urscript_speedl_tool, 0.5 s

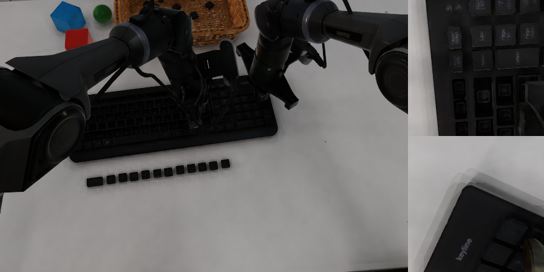R 120 650 410, 1 100 -2, 55 -2 -83, 3. L -11 626 376, 19 98 2, 15 -1 -99, 13. Camera 684, 0 90 44, 100 0 0

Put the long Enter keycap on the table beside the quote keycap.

speedl(in_tool([0.002, 0.008, -0.108, -0.01, 0.00, 0.00]), a=5) # right
rq_move(246) # right
speedl(in_tool([0.102, 0.158, 0.039, 0.00, 0.00, 0.00]), a=5) # left
rq_move(255) # left
